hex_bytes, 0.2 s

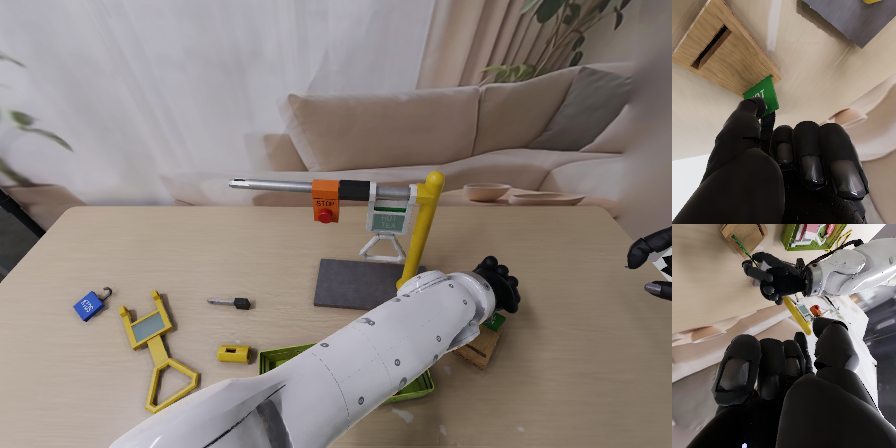R 373 314 218, -96 26 -1, 1 1 -100, 20, tips -8 -136 199, 10 -161 200, -4 -123 119, -5 -129 104, 21 -117 96. L 299 550 291, 33 92 -19, 62 -7 78, 1, tips -4 153 197, 11 153 182, -4 127 108, 4 136 94, 15 128 80. Camera 622, -1 72 70, 100 1 0

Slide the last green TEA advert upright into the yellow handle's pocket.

800800800800800800BF38008008008008008008008008008008008008008008007F97FF803800800800FFF800800800800800800800800800800800800800800800
